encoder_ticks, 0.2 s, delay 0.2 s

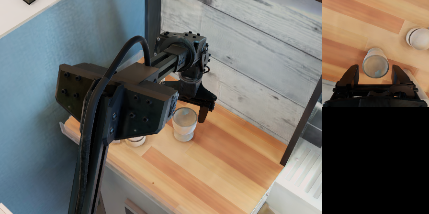R joints 18 36 -5 1 59 -3, 377 126 76, 0 1 -100, -35 94 1, 55. Camera 4 -131 659, 47 40 -79, 65 -76 0
2253,2455,1994,2060,2720,2009,55

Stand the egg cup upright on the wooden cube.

2257,2494,2003,2061,2685,2013,56
